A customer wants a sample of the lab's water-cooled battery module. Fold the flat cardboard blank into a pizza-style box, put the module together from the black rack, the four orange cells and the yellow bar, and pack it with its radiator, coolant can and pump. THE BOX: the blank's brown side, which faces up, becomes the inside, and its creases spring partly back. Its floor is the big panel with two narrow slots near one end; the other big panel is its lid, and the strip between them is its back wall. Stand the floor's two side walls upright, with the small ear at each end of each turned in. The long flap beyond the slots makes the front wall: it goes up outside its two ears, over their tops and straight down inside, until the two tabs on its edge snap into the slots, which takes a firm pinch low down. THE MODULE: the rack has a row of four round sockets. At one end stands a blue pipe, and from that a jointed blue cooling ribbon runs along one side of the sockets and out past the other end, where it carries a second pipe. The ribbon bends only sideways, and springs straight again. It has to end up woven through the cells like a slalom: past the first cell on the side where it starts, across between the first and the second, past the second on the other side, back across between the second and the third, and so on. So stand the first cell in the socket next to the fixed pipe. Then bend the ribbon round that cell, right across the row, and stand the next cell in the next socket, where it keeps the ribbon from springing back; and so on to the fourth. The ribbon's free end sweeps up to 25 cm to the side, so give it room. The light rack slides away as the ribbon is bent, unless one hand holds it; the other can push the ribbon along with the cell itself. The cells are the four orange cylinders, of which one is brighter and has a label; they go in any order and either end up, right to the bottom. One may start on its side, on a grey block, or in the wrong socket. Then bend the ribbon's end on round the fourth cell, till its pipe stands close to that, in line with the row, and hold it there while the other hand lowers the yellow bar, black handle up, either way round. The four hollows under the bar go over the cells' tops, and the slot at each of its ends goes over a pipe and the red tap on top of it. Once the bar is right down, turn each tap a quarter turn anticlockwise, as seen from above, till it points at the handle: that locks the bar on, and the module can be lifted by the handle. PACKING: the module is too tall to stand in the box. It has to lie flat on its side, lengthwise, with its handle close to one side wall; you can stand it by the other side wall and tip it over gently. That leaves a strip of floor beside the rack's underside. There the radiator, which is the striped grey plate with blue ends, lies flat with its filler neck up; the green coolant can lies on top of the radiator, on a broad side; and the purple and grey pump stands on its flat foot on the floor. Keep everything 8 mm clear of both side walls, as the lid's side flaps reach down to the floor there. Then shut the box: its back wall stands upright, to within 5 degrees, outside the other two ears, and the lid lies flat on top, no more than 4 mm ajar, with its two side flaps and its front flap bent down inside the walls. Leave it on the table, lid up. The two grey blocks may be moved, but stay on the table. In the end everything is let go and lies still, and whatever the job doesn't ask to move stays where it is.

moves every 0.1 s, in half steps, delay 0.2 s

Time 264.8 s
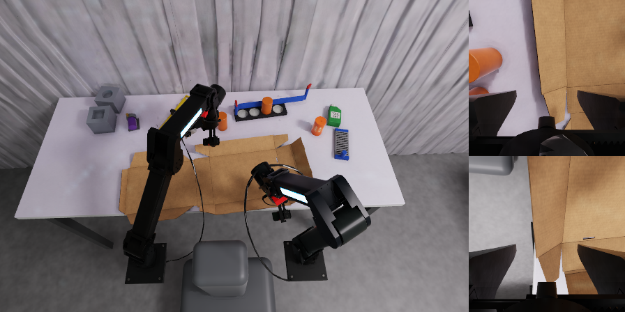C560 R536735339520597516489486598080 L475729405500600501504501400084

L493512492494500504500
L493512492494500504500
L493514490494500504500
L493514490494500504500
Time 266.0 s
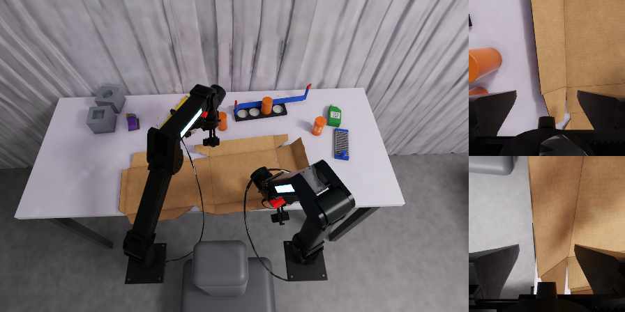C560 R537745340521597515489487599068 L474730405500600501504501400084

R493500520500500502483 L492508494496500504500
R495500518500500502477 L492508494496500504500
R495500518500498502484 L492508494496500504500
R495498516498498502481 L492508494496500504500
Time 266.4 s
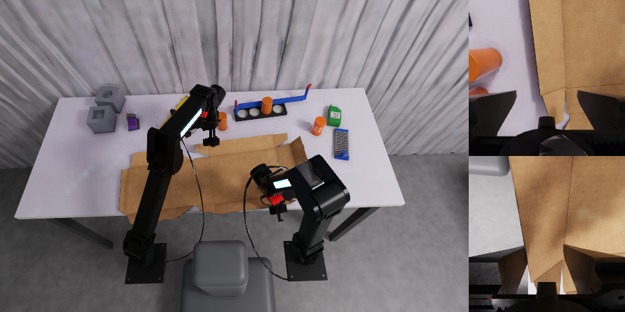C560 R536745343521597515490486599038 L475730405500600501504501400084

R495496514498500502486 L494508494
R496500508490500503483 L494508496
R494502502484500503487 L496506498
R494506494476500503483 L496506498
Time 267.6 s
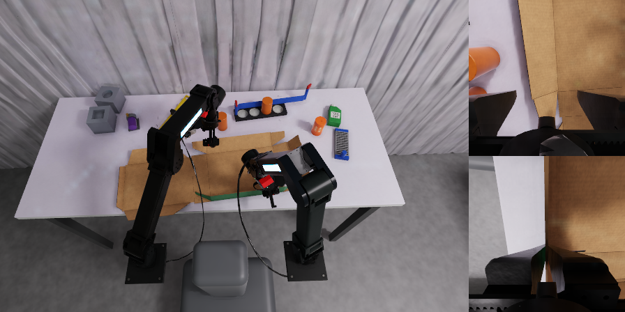C560 R530742351527596507490495599002 L474730404500600500504500400084

R428514468487508513500 L496506498
R448514473489506513499 L496504498
R455514475489506513499 L498504498
R453512477489506513499
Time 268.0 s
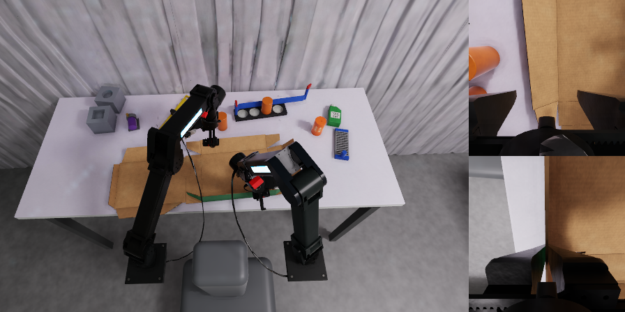C560 R523742349527596505492497600002 L474730404499600499504499400084

R451512479491506513499
R455512479491506513499
R459512481491504511499
R463512482491504511499
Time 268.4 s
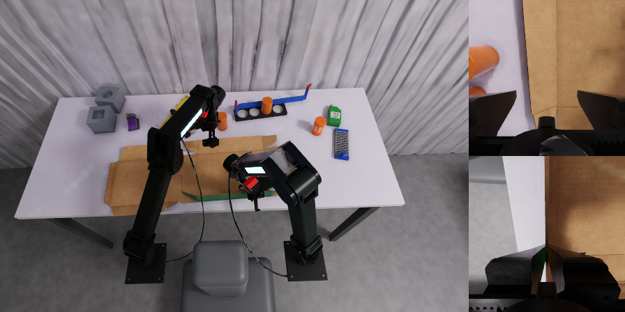C560 R518742348527596504495498600002 L474730404499600499504499400084

R465512482491504511499
R465512482491504511499
R465512484491504511499
R471512484491504511499
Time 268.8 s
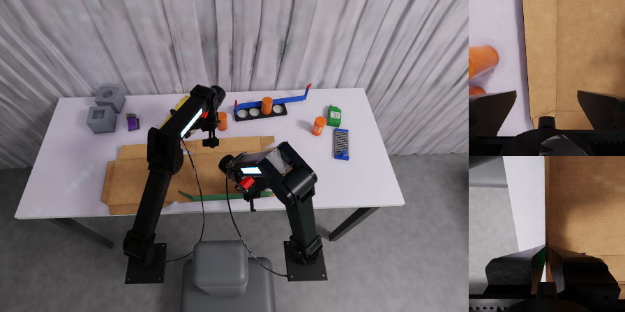C560 R514742348527596503496498600002 L474730404499600499504499400084

R477512485493502512499
R479512485493502512499
R481512485491502509499
R481512485491502509499
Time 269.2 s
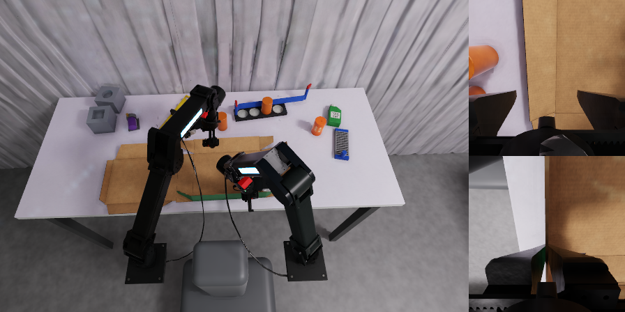C560 R513742348527596503497498600002 L474730404499600499504499400084

R479512485491502511499
R481512485493502512499
R481512485493502512499
R481512485491502509499 L524512505504500498500
R481512485491502509499 L550526509508500494500
R481512485491502511499 L567534514512498493500
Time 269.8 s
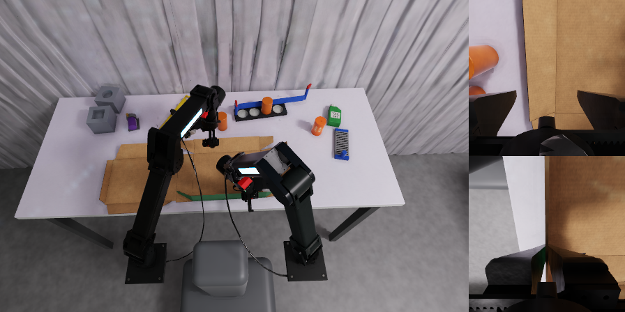C560 R513742348527596503497498600002 L474731404499600499504499400084

R481512485493502512499 L571532516513498491500
R481512485493502512499 L555534515508498493500
R481512485491502509499 L543536513506498494500
R481512485491502509499 L524540507502498496500
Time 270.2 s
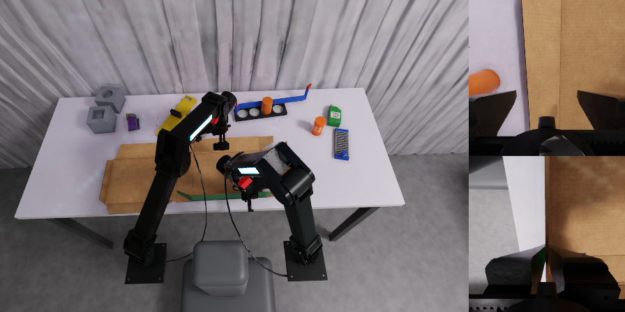C560 R513742348527596503497498600002 L485738406501600505503505400084

R481512485491502511499 L514542505500498498500
R481512485493502512499 L509526489496498502500
R481512485493502512499 L508512474492498502500
R483512485491502509499 L508494462492498504500
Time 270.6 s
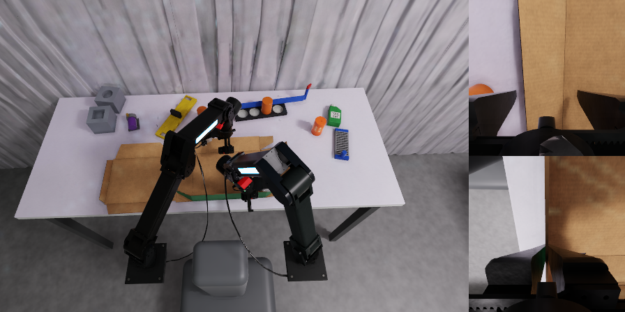C560 R513742348526596503497498600002 L488746406501600504504504400084

R483512485491502509499 L505482456492498502500
R483512485491502509499 L507484448494498500500
R483512487493502510499 L510496442494500500500
R483512487493502510499 L511512445492500498500
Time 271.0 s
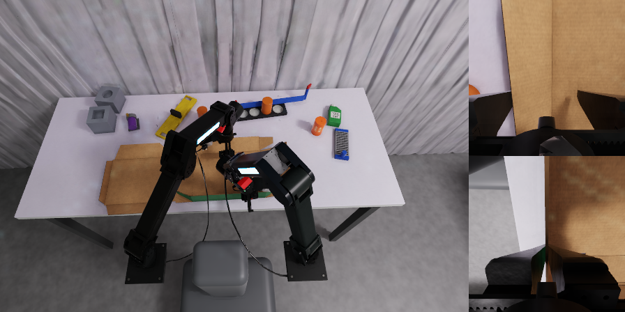C560 R513742347526596503496498600002 L488745401498600502505503400084

R483512487493502510499 L513516453492500498500
R483512487493502510499 L512508473496500496500
R483512487493502510499 L511508485
R483512487493502510499 L510512493
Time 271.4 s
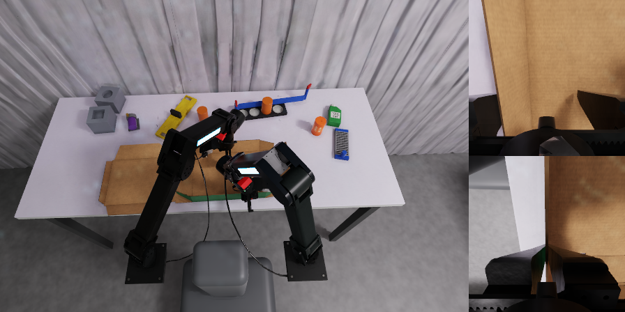C560 R513742347526596502496499600002 L488748392497600500505500400085

R483512487493502510499 L508512493
R483512487493502510499 L506512492
R483512487493502510499 L505514490494500498500
R485512487493502510499 L505512490
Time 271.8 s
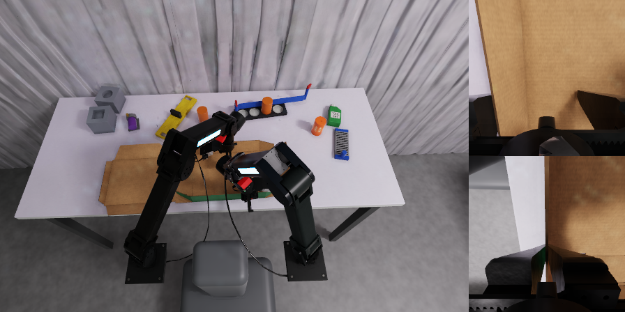C560 R513742347526596502496499600002 L488750392498600501505501400085

R483512487493502510499 L503518488494500500500
R483512487493502510499 L501524488
R483512487493502510499 L503524488
R485512487493502510499 L503522490
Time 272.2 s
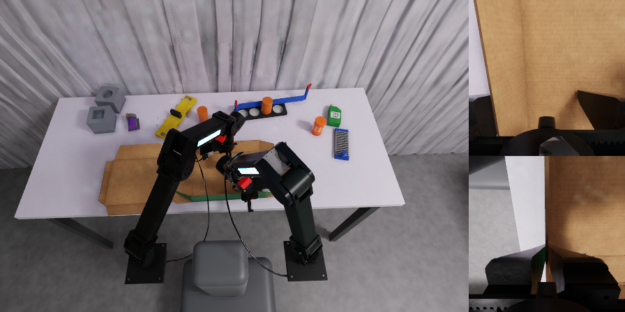C560 R513742347526596502496499600002 L488750392498600500505500400085

R483512487493502510499 L501522488
R483512487493502510499 L503522488
R485512487493502510499 L503522488
R485512487493502510499 L503522490
R483512487493502510499 L503522490
R485512487493502510499 L503522488
R485512487493502510499 L503522488
R491512479497502524526 L503522488
R498512474502500538526 L501522488
R505500478508500541540 L501522488
R505490490514500537531 L503522488
R507466486512512527522 L503522488
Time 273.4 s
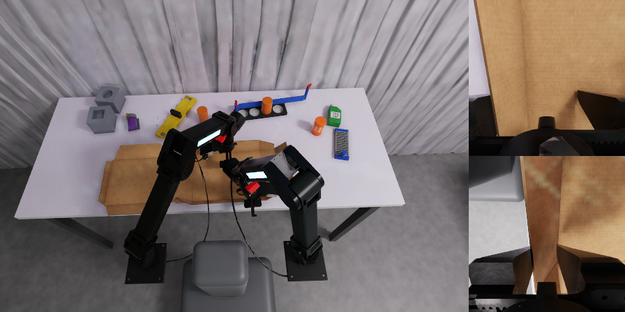C560 R514744343513599502497498600031 L488750392498600500505500400085

R509446481511524517509 L503522488
R520454473506536508500 L503522488
R530474462500542502500 L503522490
R537490458500546500500 L503522490
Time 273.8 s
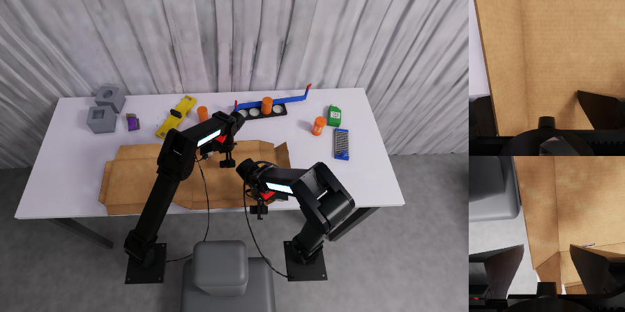C560 R517736341498599512508488599059 L488750392498600500505500400085

R536498460500546500500 L503522490
R535502460500546500500 L503522488
R534502462500544502500 L503522488
R526518472498536502495 L503522488
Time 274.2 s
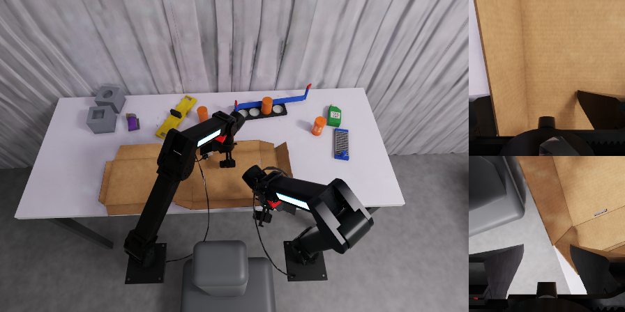C560 R524734333502599513534487593060 L488750392498600500505500400085

R517536483498526502495 L501522488
R504548502500516504500 L501522488
R495552516502510504500 L503522488
R490532539504506504500 L503522488
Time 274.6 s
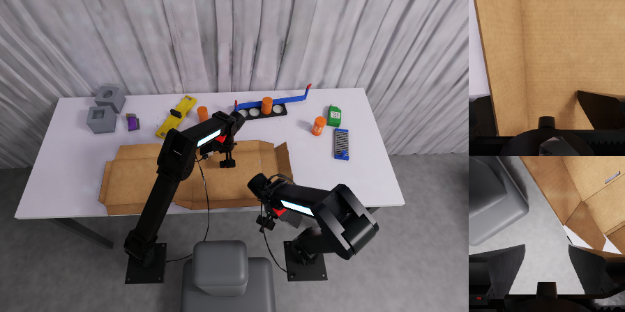C560 R529739328506599511552488585056 L488750392498600500505500400085

R489512555506506502500 L503522490
R486494567510506503500 L503522490
R484484571512504503500 L503522488
R488478563504504502500 L503522488
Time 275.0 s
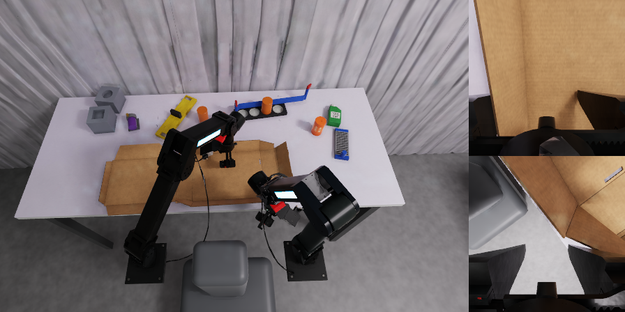C560 R530744334507599511556487582055 L488750392498600500505500400085

R493478556496504504500 L503522488
R487480543490502507500 L503522488
R479482543489502509500 L503522488
R484456525487494511500 L503522488
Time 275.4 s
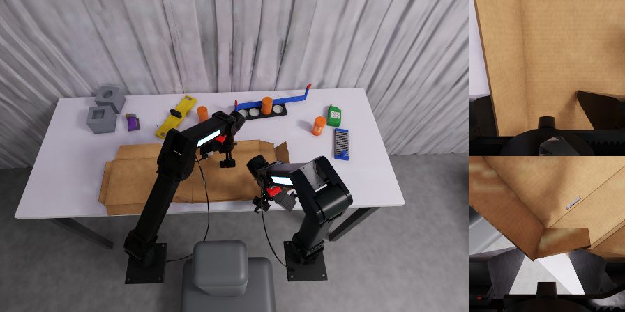C560 R528740346507599512559487580055 L488750392498600500505500400085

R492430506485486515500 L503522488
R503436522485478511500 L503522488
R507456545488472507500 L503522488
R506478534490476505500 L503522488
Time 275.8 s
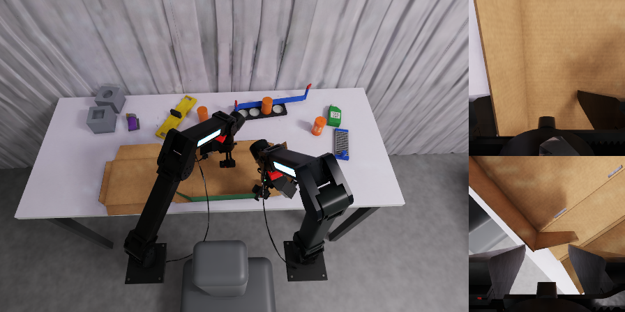C560 R527731353501600505556496583055 L488750392498600500505500400085

R504492538492478504500 L503522488
R501500554494478504500 L503522488
R500502570498476504500 L503522488
R497502544498482502500 L503522488
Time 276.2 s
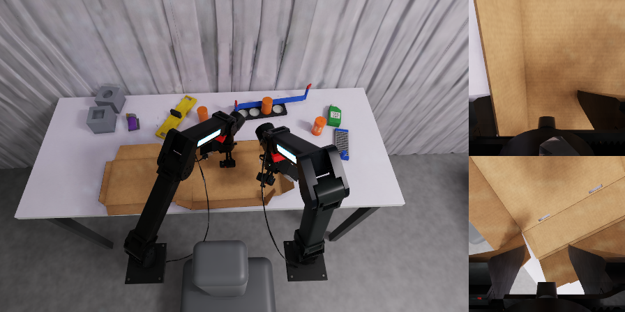C560 R528727362498600500544501590055 L488750392498600500505500400085

R497504544498482502500 L503522488
R501504556498480502500 L503522488
R502504570498478502500 L503522488
R501502544498484502500 L503522488
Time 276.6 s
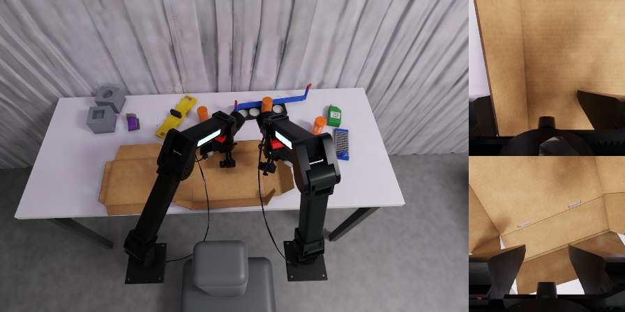C560 R528727374498600500532501595055 L488750392498600500505500400085

R499504544496482502500 L503522488
R500504558496480502500 L503522488
R502506570498478502500 L503522488
R499504542498484502500 L503522488
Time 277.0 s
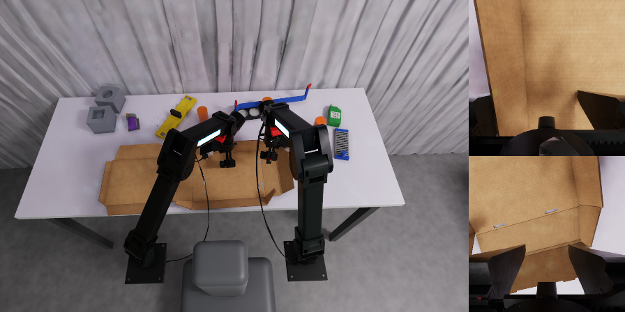C560 R529727388498600500520501598055 L488750392498600500505500400085

R502524534496484502500 L503522488
R503542542496484502500 L503522488
R504540534498488502500 L503522488
R502544500498492502494 L503522488
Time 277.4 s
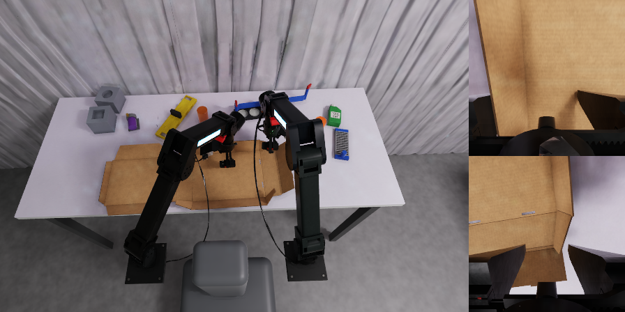C560 R530731398498600499509502600055 L488750392498600500505500400085

R497552482500496502494 L503522488
R494538460500496502494 L503522488
R489512453504494504500 L503522488
R477494452504496504495 L503522488
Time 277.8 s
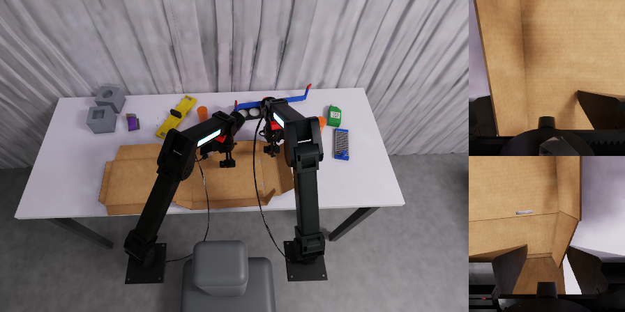C560 R531739395499600496506504600049 L488750392498600500505500400085

R469496452 L503522488
R484458469502508502504 L503522488
R503420490502520504500 L503522488
R525410482502526502509 L503522488
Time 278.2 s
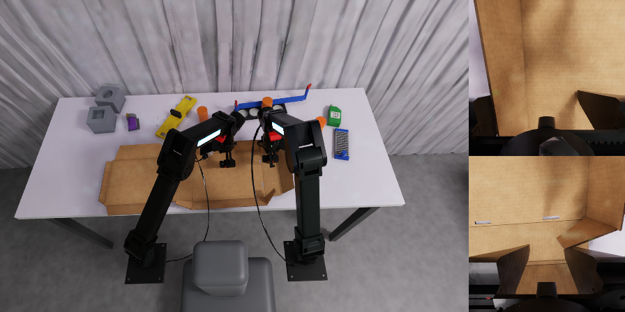C560 R528737385499600497504503600046 L488750392498600500505500400084

R537426458500526502507 L503522488
R540458436500522502512 L503522488
R534480432502518500509 L503522488
R532490436504516500500 L503522488
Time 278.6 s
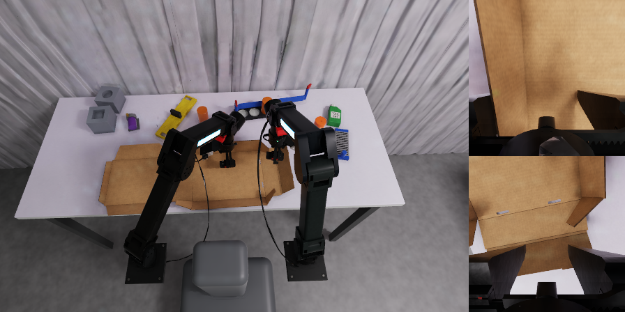C560 R534723380498600500517500599057 L488750392498600500505500400084

R520492465504512500500 L503522488
R522492465506510500509 L503522488
R527492450506512500509 L503522488
R534488438506514500500 L503522488
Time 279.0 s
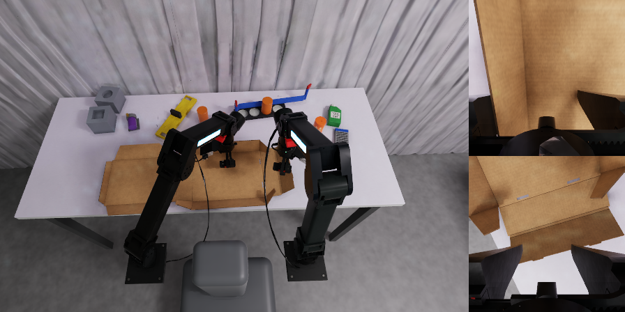C560 R540720369498600501525499597065 L488750392498600500505500400084

R522492463504510500500 L503522488
R522502465502508500506 L503522488
R529512452502508500506 L503522488
R533514446502510500500 L503522488
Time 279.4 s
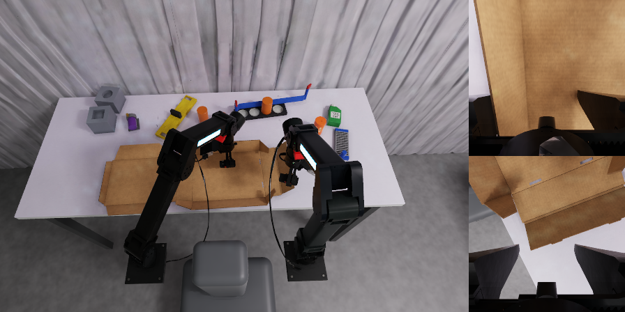C560 R545719359499600503531497595073 L488750392498600500505500400084

R520508471 L503522488
R515514483502500502505 L503522488
R515522483502500502505 L503522488
R513522481500500502500 L503522488
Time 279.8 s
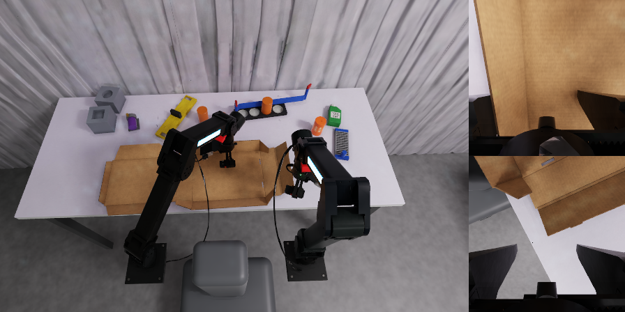C560 R550721350499600503536498593078 L488750392498600500505500400084

R509516489 L503522488
R506514492 L503522488
R504512494502498504500 L503522488
R502510496 L503522488
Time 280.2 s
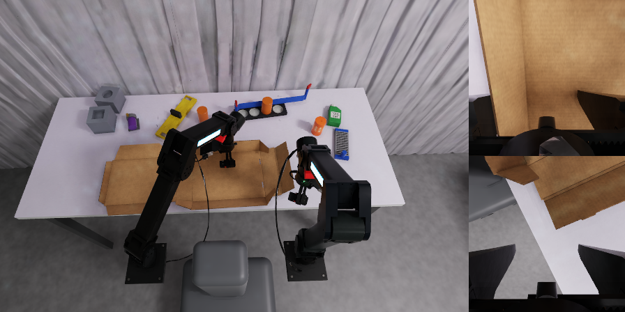C560 R553725345500600502536499593081 L488750392498600500505500400084

R502508496 L503522488
R502508494 L503522488
R502508494500500502500 L503522488
R498506498 L503522488
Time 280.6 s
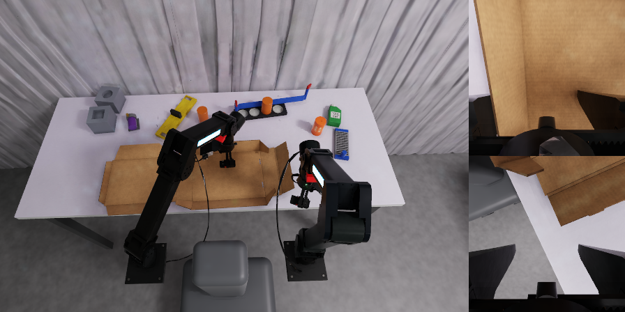C560 R555727344499600501536499593081 L488750392498600500505500400084

R498502502 L503522488
R498502504 L503522488
R498502504 L503522488
R498500504 L503522488
R496500504 L503522488
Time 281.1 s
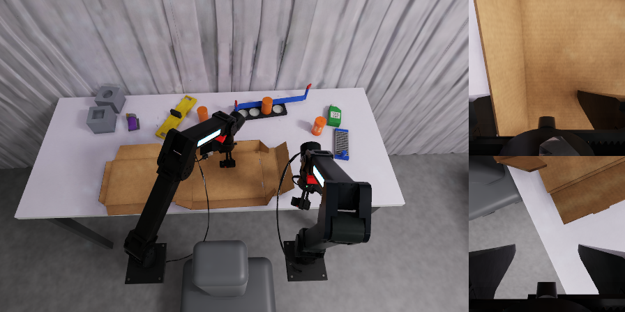C560 R555728343499600501535500594082 L488750392498600500505500400084

R496500502 L503522488
L503522488
R496500502 L501522488
R498500502 L503522488
R498500504 L503522488
R496500504 L503522488
R496500504 L503522488
R496500504 L503522488
R496500504 L503522488
R496500504 L503522488
L503522488
L503522488
L503522488
L503522488
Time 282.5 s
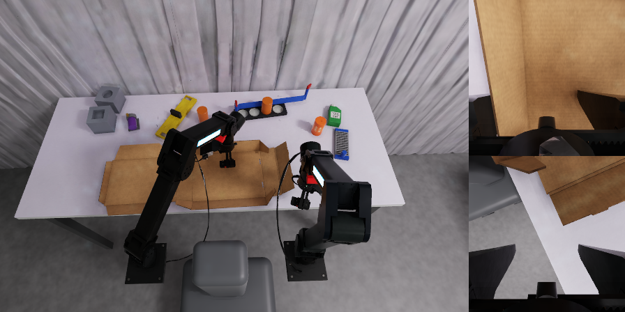C560 R555728343498600501535500594082 L488750392498600500505501400084

L503522488
R498528500 L503522488
R496556500 L503522488
R488558503 L503522488496500502492
R481546509 L503522488496500502492
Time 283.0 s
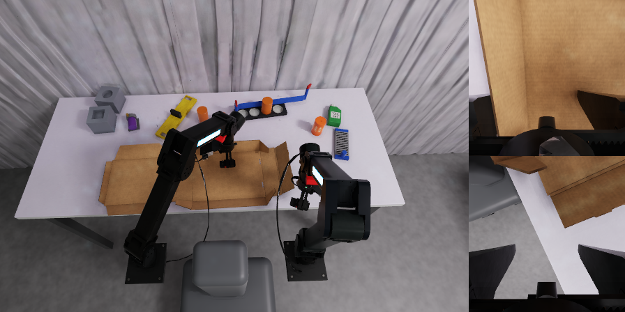C560 R554733342498600500535501594082 L488750392498600500505501400084

R470508506 L501522490496500502491
R460474502 L500522494498500500494
R456452499 L500522496
R454446495 L502522496
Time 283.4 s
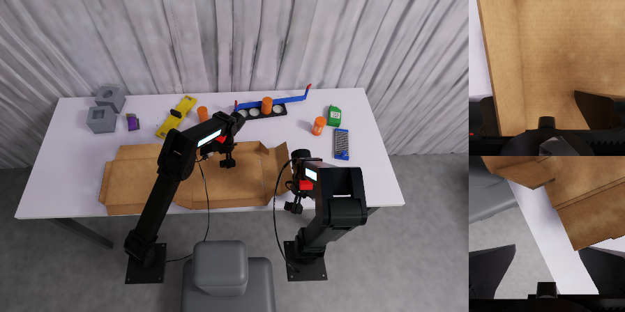C560 R549736343499600502535499594082 L488750391498600499505499400075

R458454491 L500522496
R463464490498502502500 L500522496498500502506
R492508494 L500522496
R520546497 L500522496
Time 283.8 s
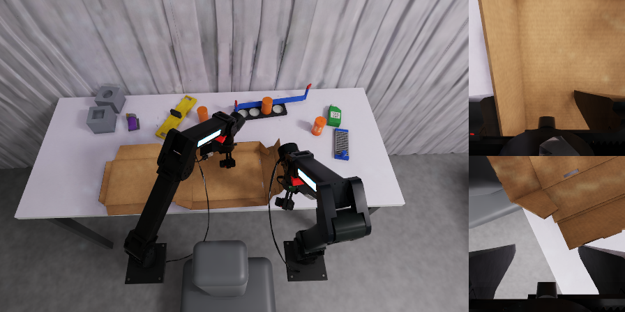C560 R541728344498600503535498594082 L488750391498600499505499400075

R528558500 L500522494
R514560503504498498500 L500520494
R502568500508500498500 L500522494
R500550500508500498500 L500522494
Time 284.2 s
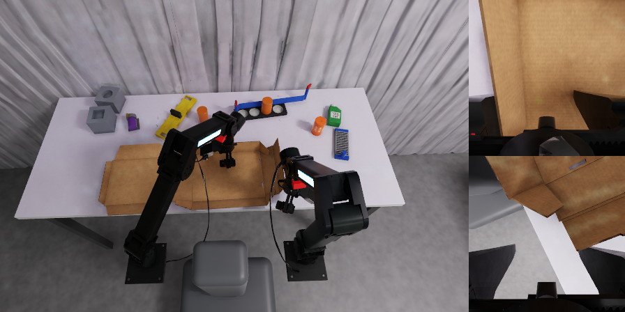C560 R544736342498600501536500593082 L488750392498600499505499400074

R482524505508500498500 L500522494
R466512502 L500520494
R460500498512502495500 L500522494
R466488496523504491500 L500522494
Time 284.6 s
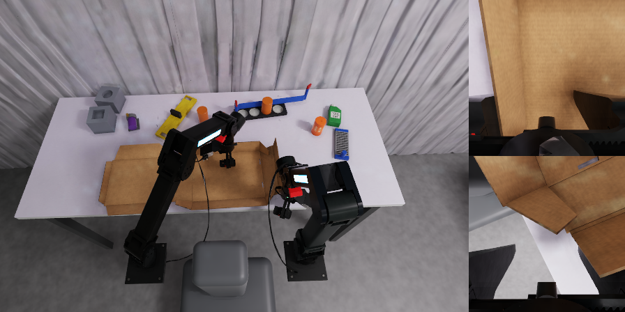C560 R540744341498600505535496593082 L488750392498600499505499400074

R466482498531504490500 L500522494
R464484500535504488500 L500520494
R454488499531504492500 L500522494
R444490499522502497500 L500522494
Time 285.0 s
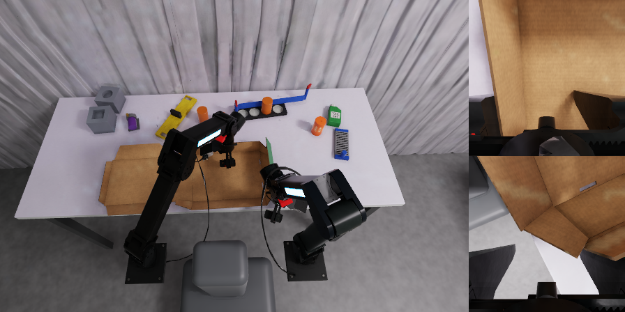C560 R535742341506598521534478591082 L488750392498600499505499400074

R453494515504502504500 L500522494
R466498534489502509500 L500520494
R475494547479500513500 L500522494
R481488551477496513500 L500522494
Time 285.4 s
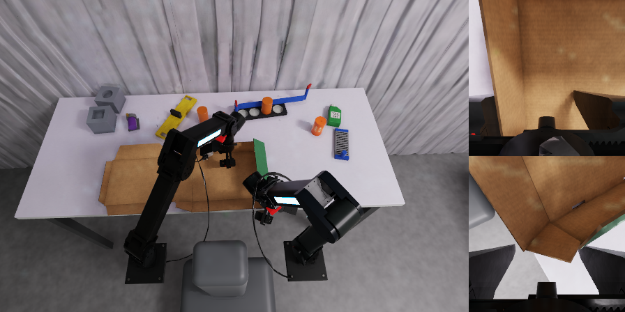C560 R527740343511595529536469588082 L488750392498600499505499400074

R480478563485494513500 L502522494
R480472571493494512500 L502522492
R481472551514494503500 L502522492
R487476519528494496500 L502522492
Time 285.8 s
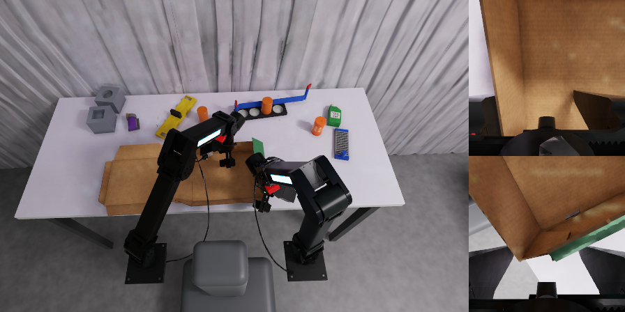C560 R526738352505599514537485592083 L488750392498600499506499400073

R475480509528490496500 L502522492
R468486506520488497500 L502522492
R466490506512488501500 L502522492
R468494504506486504490 L502522492
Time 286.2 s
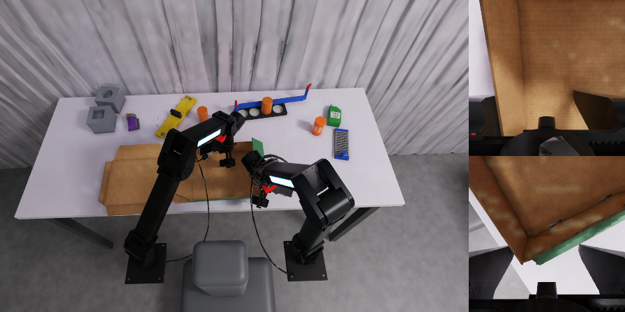C560 R524735353509596527531472591083 L488750392498600499506499400073

R470498502500484504490 L502522492
R468500500498484506494 L502522492
R464504498496482508500 L502522492
R460506496493480510500 L502522492
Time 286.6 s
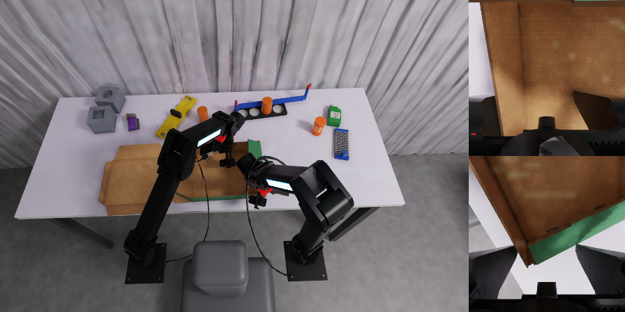C560 R521734354510594532524467591074 L488750392498600499506499400073

R456506493491480511500 L502522492
R460506494493482514500 L502522492
R464506492493488514500 L502522492
R468506492493490514500 L502522492
